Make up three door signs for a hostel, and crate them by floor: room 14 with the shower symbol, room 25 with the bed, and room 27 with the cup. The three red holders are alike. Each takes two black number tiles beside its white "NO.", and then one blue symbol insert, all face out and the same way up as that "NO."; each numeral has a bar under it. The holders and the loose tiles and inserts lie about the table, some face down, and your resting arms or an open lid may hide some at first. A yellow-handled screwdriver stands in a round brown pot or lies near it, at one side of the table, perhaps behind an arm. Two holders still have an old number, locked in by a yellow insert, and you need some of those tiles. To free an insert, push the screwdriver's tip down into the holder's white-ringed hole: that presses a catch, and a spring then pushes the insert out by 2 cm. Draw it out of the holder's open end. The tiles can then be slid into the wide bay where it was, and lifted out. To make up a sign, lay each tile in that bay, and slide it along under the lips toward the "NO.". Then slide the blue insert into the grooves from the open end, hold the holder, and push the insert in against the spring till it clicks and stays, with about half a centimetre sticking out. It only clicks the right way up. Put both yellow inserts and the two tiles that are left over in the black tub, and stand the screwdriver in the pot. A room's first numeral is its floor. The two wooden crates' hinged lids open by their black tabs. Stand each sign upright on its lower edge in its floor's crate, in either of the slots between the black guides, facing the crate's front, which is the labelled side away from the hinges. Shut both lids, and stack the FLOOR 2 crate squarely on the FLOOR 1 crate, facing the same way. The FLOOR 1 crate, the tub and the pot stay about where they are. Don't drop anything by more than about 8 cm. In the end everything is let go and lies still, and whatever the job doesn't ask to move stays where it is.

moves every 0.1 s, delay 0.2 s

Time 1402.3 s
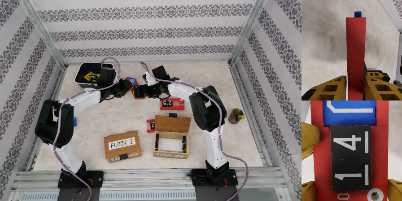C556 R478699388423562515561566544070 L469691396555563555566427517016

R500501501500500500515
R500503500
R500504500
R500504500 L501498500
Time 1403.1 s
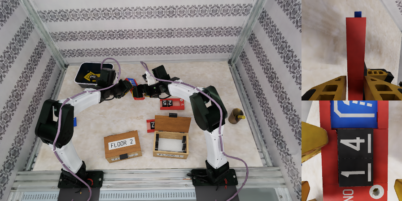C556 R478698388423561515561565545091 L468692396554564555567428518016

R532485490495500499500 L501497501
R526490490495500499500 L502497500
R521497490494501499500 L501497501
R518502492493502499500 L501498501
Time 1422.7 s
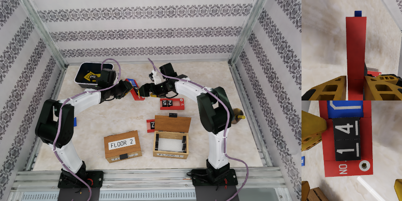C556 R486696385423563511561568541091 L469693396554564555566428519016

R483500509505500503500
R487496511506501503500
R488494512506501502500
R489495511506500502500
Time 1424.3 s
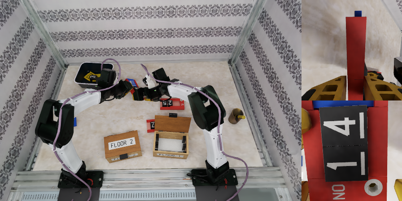C556 R478701386422561509559569543091 L469693396554564555566428519016

R500500502
R501501501
hold
hold
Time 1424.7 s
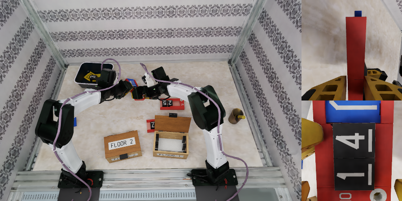C556 R477701387422561511559568545091 L469693396554564555566428519016

hold
R501501499499500500469
R501501499499500500469
R501501499499500500484
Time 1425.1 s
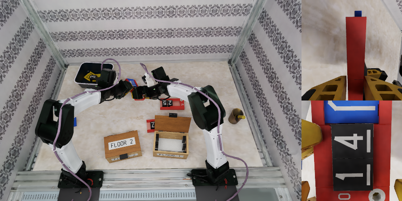C556 R477701387422561511559567544076 L469693396554564555566428519016

R500500499499500500490
R500500499499500500490
R500500499499500500490
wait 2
L500500500500500500522
L500500500500500500522
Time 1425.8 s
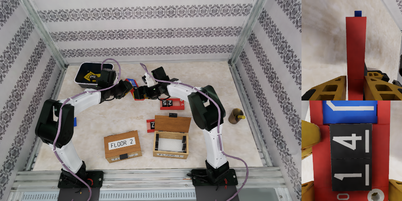C556 R478701387422561512559567544070 L469693396554564555566427519016

L500501499500500500515
R500498500 L498505497
R499496500 L498507496
R499496500 L498507496
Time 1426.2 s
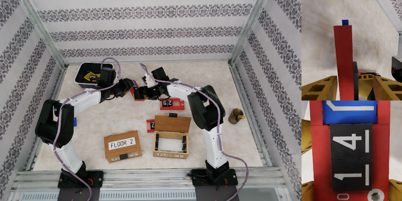C556 R478702387422562511560568542070 L469691397555562556566426517036

R499497500 L492505489496501501500
R499497500 L485502483494501502500
R500497500 L480495475494501502500
R500497500 L475488471495500502500
R499497500 L475483470497500502500
R499497500 L482488475497501502500
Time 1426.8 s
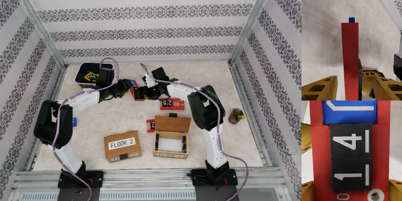C556 R478702387422562511560568542070 L466690394554564555566427519036

R500497500 L486494479497500502508
R499497500 L487499483497499502508
R499497500 L487499484498498502500
R499497500 L489499487498498502500
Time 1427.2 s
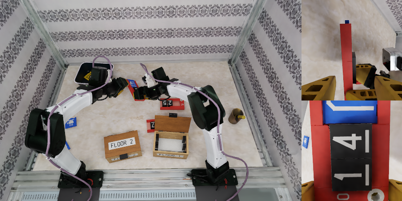C556 R478702387422562511560568542070 L462684391554562556566427518044

R500497500 L493503490498499502500
R500497500 L496508492497499502500
R500497500 L498511494497500502500
R500497500 L500512495497500502500
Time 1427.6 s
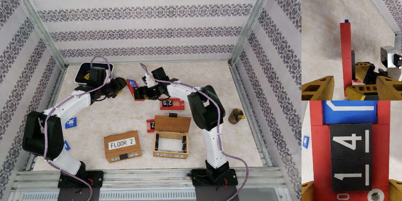C556 R478702387422562511560568543070 L461682390554562557565426517044

R499497500 L502514496497500502500
R500497500 L501514497497500502500
R500497500 L500514497497499502500
R500497500 L500513497497499502500
R500498500 L500512497498499502500
R500497500 L500512497498499502500
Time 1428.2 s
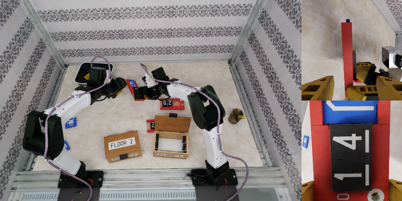C556 R478702387422562511560567543070 L461682390554562557566427518044

R500498500 L500511497498499502500
R499498500 L500512497497499502500
R499498500 L498510498498499502500
R500498500 L498506499
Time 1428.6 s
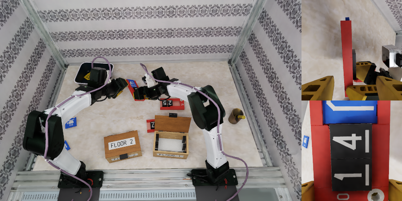C556 R478702387422562511560567543070 L462683390554562557566427517044

R500498500 L498503499
R500498500
R500498500
R500498500
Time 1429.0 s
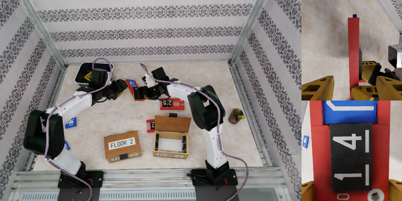C556 R478702387422562511560567543070 L461686389553564556567428519044

R500498500
R500498500 L505502505500501498500
R500498500 L510506509
L514511512499501497500
L515511512
L513504513
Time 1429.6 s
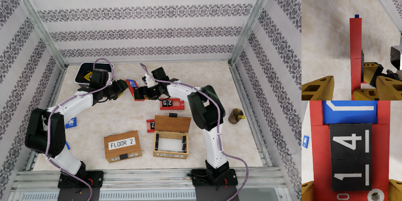C556 R478702387422562511560567543070 L463689390553565554567429520044

L511498513502500497500
L508494512502500497500
L507493512502500498500
L508492512503500498500
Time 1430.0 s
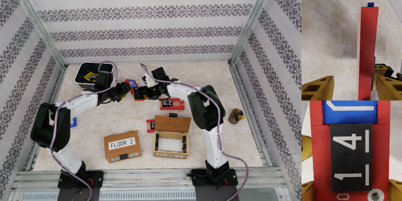C556 R478701387422562511560567543070 L466695391553566552567429522044

L509492513503500498500
L510494513503501498500
R498500499 L510495512
R497500497 L508495511
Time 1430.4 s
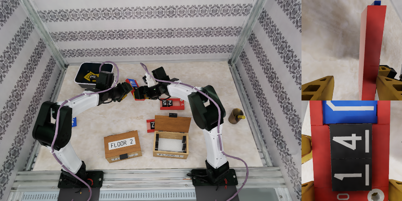C556 R478701387423562512561567543070 L466695392554566552567429521044

R496499496 L507494509
R495499495 L506494508
R495498496 L506493508
R495498496 L506493508
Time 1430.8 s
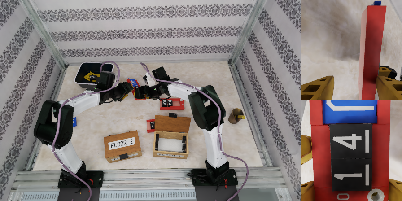C556 R479702388423563513562566542070 L467696393554566552567429521044

R495498496 L506493509
R495498496 L506493508
R495498495500497502490 L505494505
R494498495500497502490 L503495503
R494498494500496502490 L503495503
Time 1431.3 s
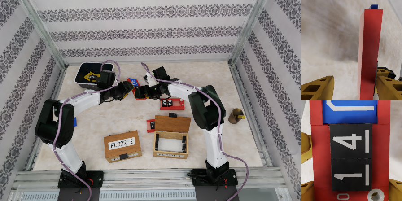C556 R480702388424563514563566541070 L468696394554565553567428520044

R494498494500496502490 L503495503
R495498495501497501490 L502495502
R506503508502503498490 L497498499
R516506519502508496490 L495500499
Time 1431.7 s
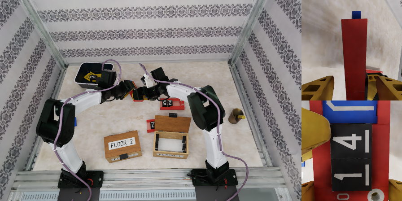C556 R475700383420560506555570545070 L469695395555564553566427519044

R517506518501508495490 L496499499
R515506516501508495490 L496499498
R510506511501506495490 L497499498
R505505506501504496490 L498499498
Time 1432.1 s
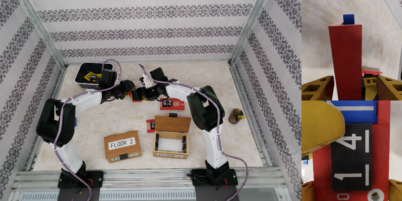C556 R476700385420559508555570545070 L469695396555564554566428519044

R502504502500502497490 L499499497
R500503500 L499499497
L499500497
L499500497
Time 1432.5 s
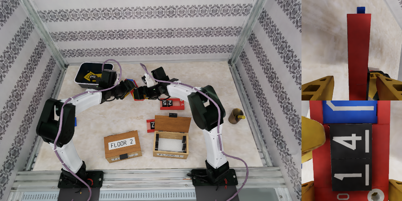C556 R477701387422561511559567545070 L469695396555564554566428519044

L499500497
L499500497
L499500497
L499501497
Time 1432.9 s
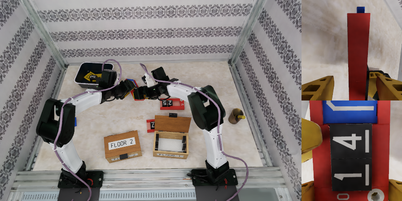C556 R478701387422562511560567544070 L469694396555564554566427519044

L499502498
L499503498
L499503498
L499503499
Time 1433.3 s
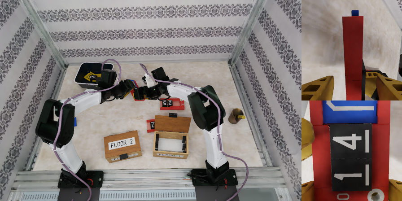C556 R478701386423562511560567544070 L469694395555564554566427519044

L499502499
hold
hold
hold
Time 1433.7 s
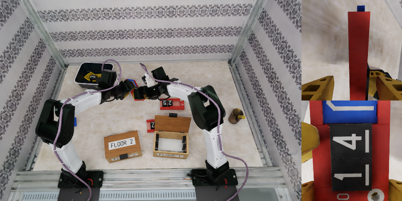C556 R478701387422562511560567544070 L469694395555564553566428519044

L498499501
L496498502500499500500
L497498502
L498498502
L500498501
L500497501
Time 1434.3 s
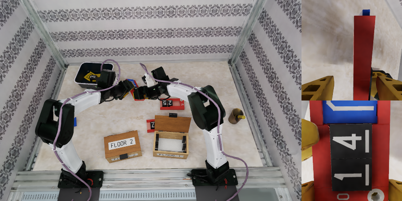C556 R478701387422562511560567544070 L468695395554565553566428520044

L500497501
L500497501
L500497501
L500498501
L500498501
L500498501
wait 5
L500499501500500500464
L500499501500500500464
L500499501500500500481
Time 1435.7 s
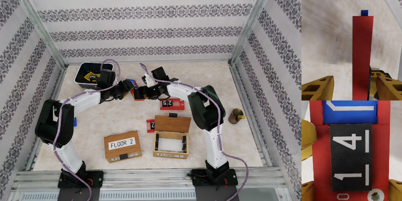C556 R478701387422562511560567544070 L468694395554565554566428520027

L498502502500499501492
L498502502500499501493
L499502502500499501493
L499502501
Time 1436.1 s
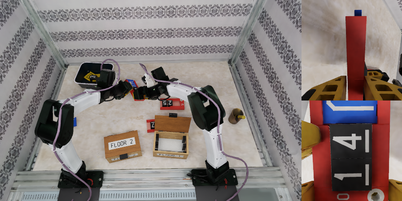C556 R477701386422562511560567544070 L469694395556564553565427519016

L499502501
R500500501500500501522 L499502501
R500500501500500501522 L499501501
R500500500500500500515
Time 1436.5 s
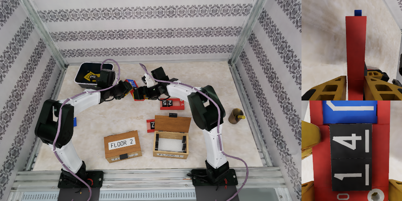C556 R477701386422562511560567544073 L468694395555564553565427520016

R502504498 L502497503
R503506498 L503496504
R503506498 L503495504
R511503495497501498500 L503496504
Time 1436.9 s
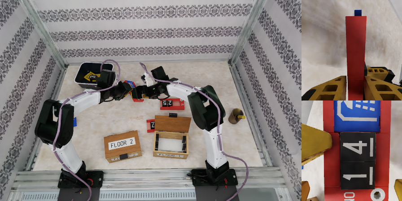C556 R477700387421560511558568546090 L467695394553566553567429522016

R520499492496500497500 L503496504
R529493490496500497500 L503496504
R534487487496500497500 L503497503
R533481485497499497500 L502498502
R524482483497498498500 L502499501
R519486485497499498500
